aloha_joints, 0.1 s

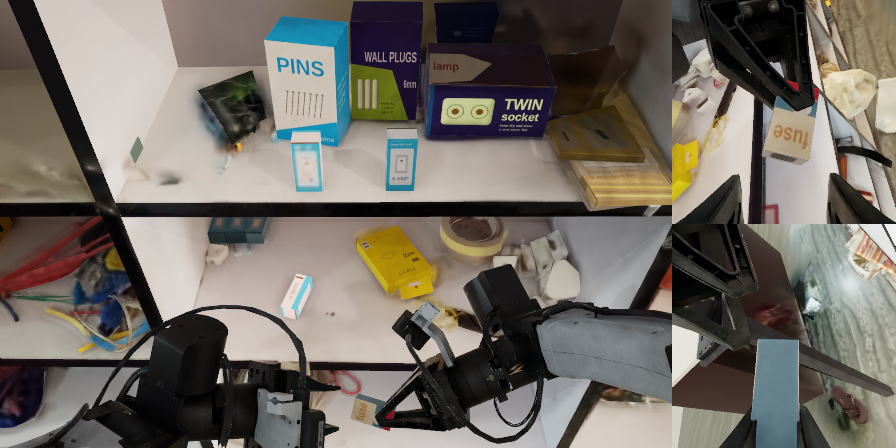R joints 23 100 51 -25 -64 -21, 232 -21 95, -23 88 -43, 70 -16 -70, 18. L joints -26 69 22 13 39 62, 226 52 114, 30 -85 -43, -83 0 -56, 42. Camera -80 1 728, 70 7 -71, 7 -100 -3
[-0.449, 1.202, 0.377, 0.226, 0.686, 1.084, 0.43, 0.396, 1.741, 0.893, -0.432, -1.111, -0.369, 0.18]

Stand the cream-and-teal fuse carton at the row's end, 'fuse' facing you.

[-0.538, 1.100, 0.458, 0.097, 0.480, 0.618, 0.43, 0.364, 1.628, 0.824, -0.279, -1.136, -0.274, 0.00]
